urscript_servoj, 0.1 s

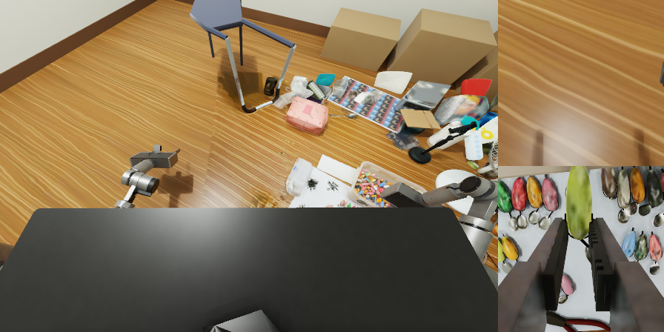R joints 90 -64 -55 -100 23 114 11, 292 -567 130, 0 0 -100, -63 -77 0, 11. L joints -79 -88 104 -101 17 43 -21, 601 392 116, 76 0 -65, 0 -100 -1, 92. Torso joints 12. Base. Camera 144 -1 833, 46 -1 -89, 0 -100 1
servoj([1.5792, -1.1160, -0.9602, -1.7386, 0.4032, 1.9859, 0.1911]) # right
rq_move(223) # right
servoj([-1.3837, -1.5290, 1.8152, -1.7649, 0.2905, 0.7445, -0.3629]) # left
rq_move(0) # left
set_torso([0.012])
set_base([0.000, 0.000, 0.0000])

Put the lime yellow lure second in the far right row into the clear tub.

servoj([1.7597, -1.0553, -1.0321, -1.5738, 0.3627, 1.9991, 0.1595]) # right
rq_move(232) # right
